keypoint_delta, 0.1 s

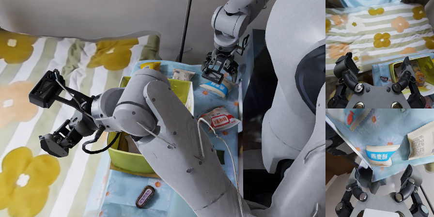R 212 828 838, 0 100 0, -84 0 55, 121. L -224 552 408, -78 59 24, 30 0 96, 121. Camera 923, 0 77 63, 100 0 0

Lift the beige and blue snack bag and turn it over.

R500500500500500500500500500 L500500500500500500500500500
